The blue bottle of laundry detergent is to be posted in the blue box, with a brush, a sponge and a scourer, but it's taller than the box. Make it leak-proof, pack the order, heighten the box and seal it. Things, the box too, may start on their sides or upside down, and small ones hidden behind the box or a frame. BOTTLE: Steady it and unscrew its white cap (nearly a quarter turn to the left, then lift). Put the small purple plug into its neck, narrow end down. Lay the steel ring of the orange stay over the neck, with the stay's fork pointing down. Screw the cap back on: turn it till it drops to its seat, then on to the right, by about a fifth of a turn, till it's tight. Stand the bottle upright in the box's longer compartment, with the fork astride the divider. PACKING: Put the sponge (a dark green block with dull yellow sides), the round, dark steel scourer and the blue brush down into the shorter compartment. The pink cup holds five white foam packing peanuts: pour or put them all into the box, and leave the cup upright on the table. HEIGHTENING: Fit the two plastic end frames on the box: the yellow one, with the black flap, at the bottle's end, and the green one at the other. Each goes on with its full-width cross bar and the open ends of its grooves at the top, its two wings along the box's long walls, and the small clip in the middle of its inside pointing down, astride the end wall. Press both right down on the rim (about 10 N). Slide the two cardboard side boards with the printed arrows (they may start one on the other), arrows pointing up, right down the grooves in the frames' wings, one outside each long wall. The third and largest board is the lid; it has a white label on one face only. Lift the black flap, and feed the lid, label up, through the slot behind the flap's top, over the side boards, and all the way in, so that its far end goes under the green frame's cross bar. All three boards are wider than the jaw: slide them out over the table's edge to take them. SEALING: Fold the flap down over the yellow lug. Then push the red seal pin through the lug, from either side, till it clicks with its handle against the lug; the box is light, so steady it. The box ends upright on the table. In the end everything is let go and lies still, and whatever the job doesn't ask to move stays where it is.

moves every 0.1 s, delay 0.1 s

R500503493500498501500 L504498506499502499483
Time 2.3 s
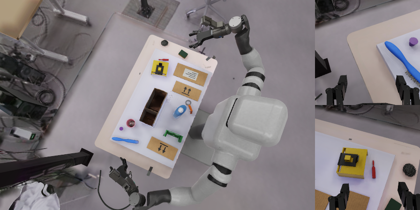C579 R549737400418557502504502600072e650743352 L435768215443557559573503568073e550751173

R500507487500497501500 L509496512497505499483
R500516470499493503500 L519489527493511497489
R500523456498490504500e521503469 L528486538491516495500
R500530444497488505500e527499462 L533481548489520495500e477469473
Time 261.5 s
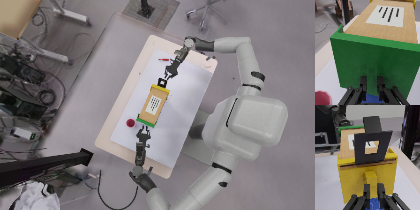C579 R513755346446512417416499555011e620719382 L480768271513517598599500487016e513702165

R502466496518490496500
R503458493524487494500
R498455491526488493500
R493462488527491491500
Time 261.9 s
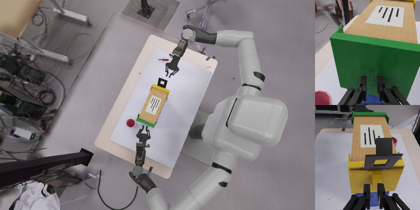C579 R515743343462543418408494539011e616710385 L480768271513517598599500487016e513702165

R487471484526496489500
R484477482525500488500
R486484485520501489500
R487487487516500492500
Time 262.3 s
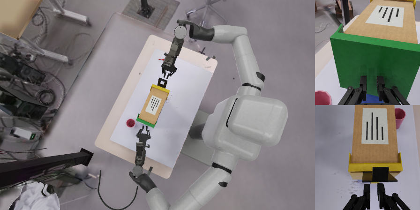C579 R510734337475574438407498536011e604702386 L480768271513517598599500487016e513702165

R491494494511501494500
R494495497507501496500
R497498501503501498500
R498498501
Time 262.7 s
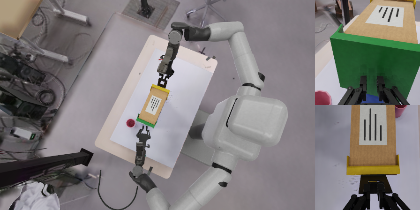C579 R507733335479582447407500536011e597695386 L480768271513517598599500487016e513702165

R499499502
R499499502
R499499501
R499499501
R499499501
R499499501
R499499501
R499499502
R499499501
hold
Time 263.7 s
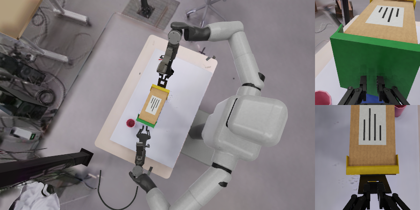C579 R507733335479582447407500536011e596694386 L480768271513517598599500487016e513702165

hold
hold
R499501500500500500526
R499502499500500500526
R498508496500500500516
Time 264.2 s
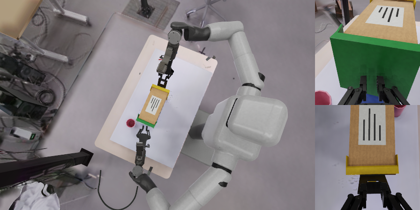C579 R507733335479582447407500536035e596694386 L480768271513517598599500487016e513702165

R498512493e501493500
R500510493e501489500
R499510496
R498512496
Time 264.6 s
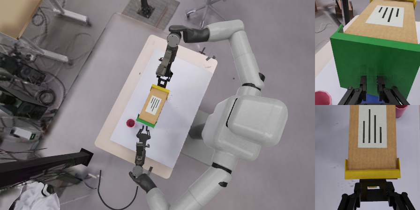C579 R506736333479582447407500537037e596692386 L480768271513517598599500487016e513702165

R499514492500500501500
R499514491
R500509494e500494500
R502505502498500501500e506493501
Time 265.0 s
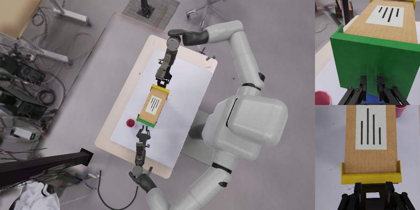C579 R505741330478581446407499537037e597693386 L480768271513517598599500487016e513702165

R505503511496500502500
R506503515495500502500
R506504515494500502500
R503503509496500501500
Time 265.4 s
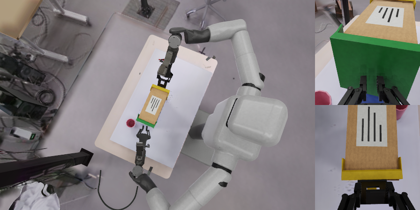C579 R507742335475577441407498536037e600693387 L480768271513517598599500487016e513702165

R503506509497501500500
R504507509495500502500
R506509513494501502500e512500502
R505510513494501502500e510499501
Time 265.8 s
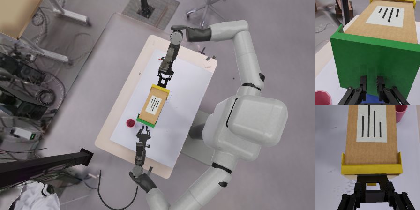C579 R508744338474572436407499536037e604694387 L480768271513517598599500487016e513702165

R503508511497500501500
R503509509496501501500
R504512507495500501500
R504515509494501501500
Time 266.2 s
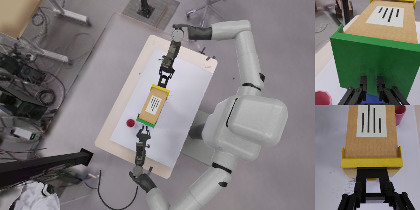C579 R509747341472567431407498536037e606695388 L480768271513517598599500487016e513702165

R504515509494501502500
R503512508496501501500
R502513505496500501500
R501514502495500502500
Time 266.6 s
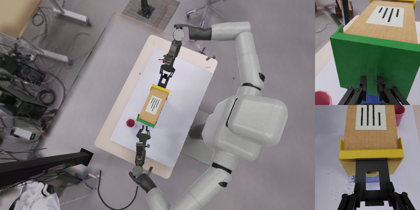C579 R510751344470561427407498537037e608698388 L480768271513517598599500487016e513702165

R502517502494500501500
R502517503494500501500
R502514502496500500500
R501514499496500501500
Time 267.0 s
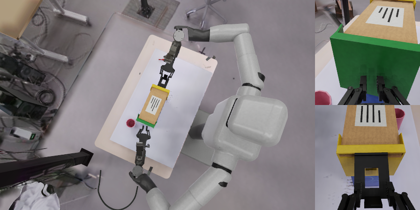C579 R510757345468555422407499537037e607701387 L480768271513517598599500487016e513702165

R499514496494500502500
R499517496494500501500e493505499
R499517497495500501500e493505498
R500513499497500501500
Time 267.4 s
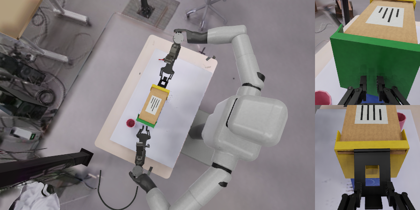C579 R509762343467547418407499536037e605704387 L480768271513517598599500487016e513702165

R499511496496501501500
R498511493495500502500
R498512492495500502500
R498511493495500501500
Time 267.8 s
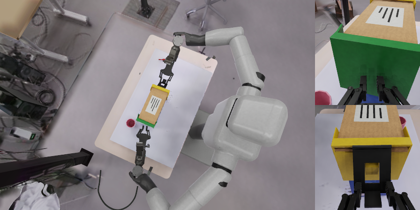C579 R509765341466541415407498537037e603707386 L480768271513517598599500487016e513702165

R498509494496500501500
R499506496
R499505496498500500500
R498504495497500501500
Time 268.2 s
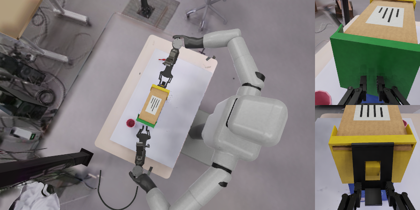C579 R508768339465537414407499537037e601709385 L480768271513517598599500487016e513702165

R498505494497500501500
R499504495497500501500
R499504495
R499504495498500501500e494499499
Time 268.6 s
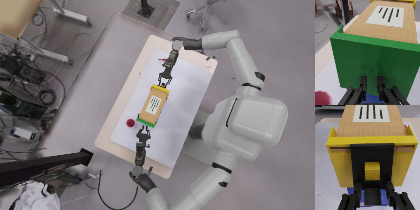C579 R507769337465533413407499537037e600711384 L480768271513517598599500487016e513702165

R499503495e494499499
R499504497499500500500
R499502497
R499502496498500500500
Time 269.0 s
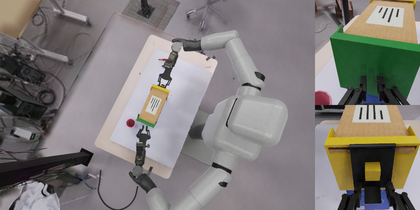C579 R506770336464531412407499537037e598711384 L480768271513517598599500487016e513702165

R499502496498500501500
R499502495498499501500
R499502496
R499501495498500501500
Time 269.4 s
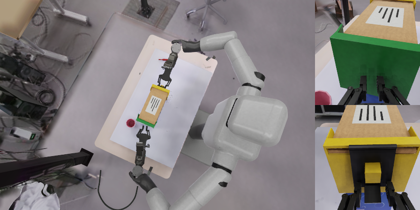C579 R506771334465529411407499537037e597712383 L480768271513517598599500487016e513702165

R499501496
R499502496498500500500
R498502496
R500501497
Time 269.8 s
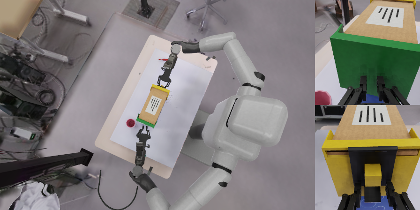C579 R505771333464527411407499537037e597713383 L480768271513517598599500487016e513702165

R500500498
R500500498
R500500498
R500500498
R500500498
R500500498
R500500498
hold
R503498505 L498493496500499499484
R506496511 L497487492500499499484
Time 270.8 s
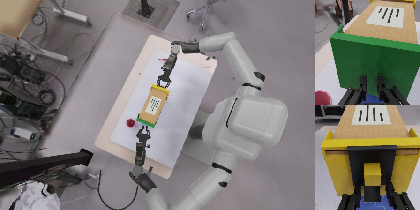C579 R506771333465526410407499536037e597713383 L480768270513518598599499487007e514702164

R509495524 L496476487499501500493
R511494533500502500500 L497469486497504501500
R507498532503506497500 L498462490493507501500
R505503526505508494500 L502460493490509501500
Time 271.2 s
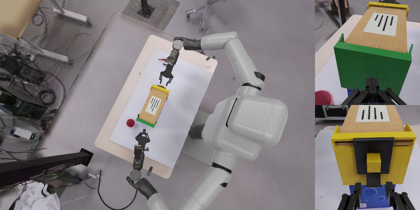C579 R509769343462528412408501540037e601711384 L480758265519524595598497481000e517697160

R506509528507513490500 L504464503490508502500
R506514535509517486500 L506473511490507503500
R509516541511520483500 L511481526489507504500
R508515542512521482500 L513486537488507505500
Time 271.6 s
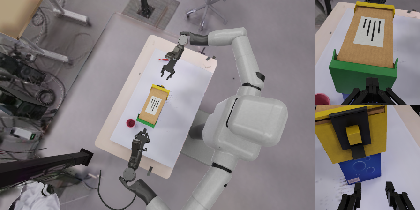C579 R511775357451547427421512561037e610706386 L482748269527540587596495472000e517693160

R509516542512522482500 L519489552485508506500e475496526
R509515542512522483500 L522491561482509508500e467495539
R510516542512521482500 L527490567481509509500
R509515542512521482500e510499499 L527491566480508509500
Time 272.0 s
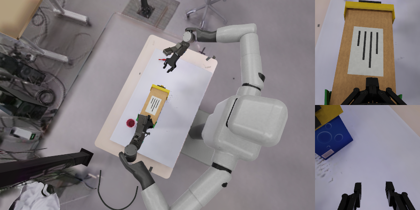C579 R515783375448572454450517585037e618701387 L490746291531564570593495464000e506689175

R508515542512521482500e504502499 L528494562479505511500
R508515542512522483500 L528497558479502513500
R507515539511521484500 L526498546482501511500e487486570
R505513536510519485500 L522498537485500510500e494491561
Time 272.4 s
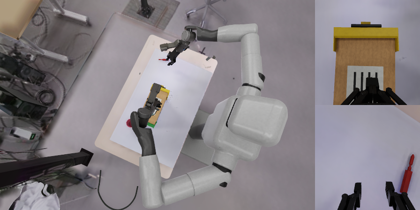C579 R519791392460590484483510598037e617701387 L501746313521586546592498462000e496681201

R504510532509515487500 L514500525491499506500
R503507526507512490500 L511499516495500504500
R502504518505509494500 L501499506498499502500
R502503513503506496500 L501498503e503486505
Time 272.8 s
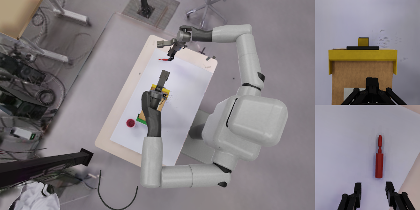C579 R520794402472596500502501600037e611702387 L505746320515592537593500463000e495678215

R503503507501502498500 Le503487502
R501501504 L497500499
R502500502
R502500502
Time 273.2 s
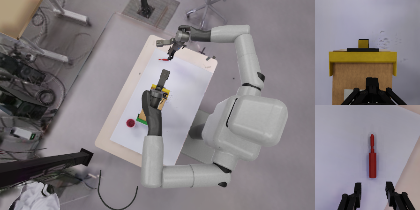C579 R520795403474596501503500600037e610703387 L505746320515591538593500463000e496675216

R502500502
R502500502
R502500502
hold
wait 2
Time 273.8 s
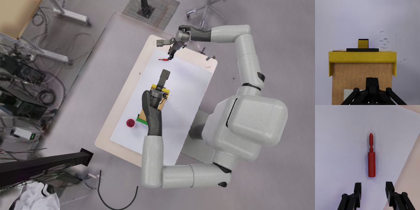C579 R521795404474596501504500600037e610703387 L505746320515591538593500463000e496675216

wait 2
R498506500500500500488
R496512500500501500488
R496519499500501499492
R495522499
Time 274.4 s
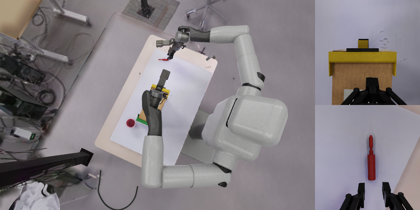C579 R519798404474596501504500600025e608704387 L505746320515591538593500463000e496675216

R496519499
R497516500
R497514501
R497515501
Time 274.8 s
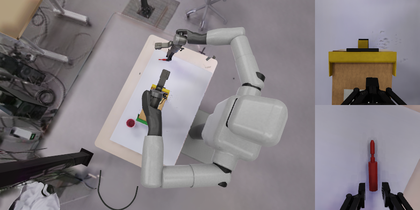C579 R517805403474597501505500600025e605707386 L505746320515591538593500463000e496675216

R498513500
R499510500
R500506500
R500503500
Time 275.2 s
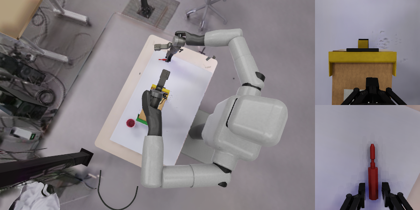C579 R517808404474597501505500600025e603708385 L505746320515591538593500463000e496675216

hold
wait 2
R500502499
R500503500
R500503500
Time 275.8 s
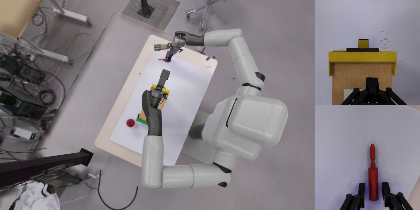C579 R517809404474597501505500600025e602709385 L505746320515591538593500463000e496675216

hold
hold
hold
hold
R500500500500500500475
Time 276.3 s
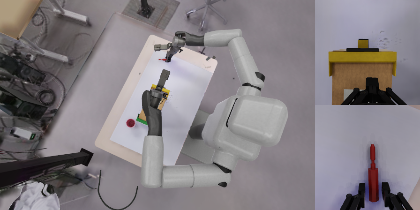C579 R517809404474597501505500600025e602709385 L505746320515591538593500463000e496675216

R500500500500500500476
R500500500500500500487
R500500500500500500488
R500500500500500500488
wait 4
R500493500
R500486500
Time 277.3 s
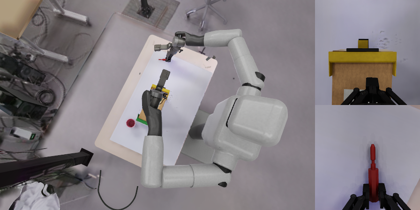C579 R517809403475597501505500600013e603708385 L505746320515591538593500463000e496675216

R499475499499500501490
R499468497498501502490 Le503489502
R500473489493501503490 Le504487503
R501481483490501503490 L498500500
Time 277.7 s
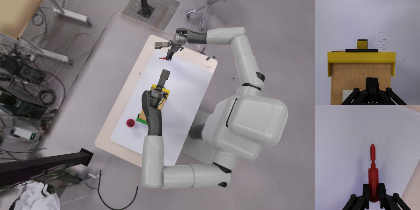C579 R517800401473596496505505600013e607705386 L505746320515591538593500464000e497674216

R505481470482503504490
R507477459476504506490
R510476455473505506490
R511477451471505506490 Le503490503
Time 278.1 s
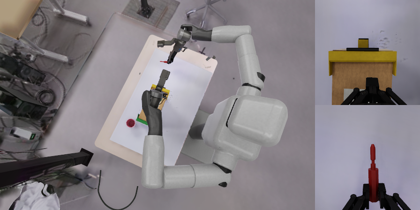C579 R520791385465588468510537592013e614704387 L505746320515591538593500463000e497671216

R511476451470505507490 Le504489503
R512476451470504506490 L497499500
R513477451470504506490 L499499500
R512476450470505506490
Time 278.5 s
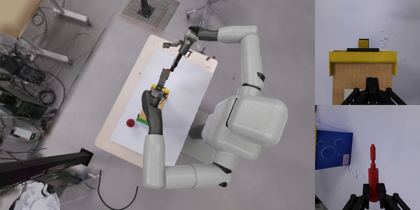C579 R524781365454562436509574566013e622704386 L505746320514591538593500463000e498669217

R514478450470505505490
R514478449470504506490
R513479451471504506490 Le503493502
R513480454473504505490 Le503492502
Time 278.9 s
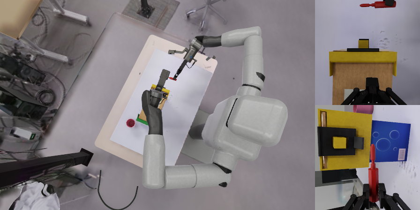C579 R528770345444525421504596528013e626706385 L505746320515591538593500463000e498669217

R511484463478503503490 L499506499
R510487469483502502490 L500512500
R502490476488501502490e502511497 L501516499
R498494479492500502490e499512497 L501517499
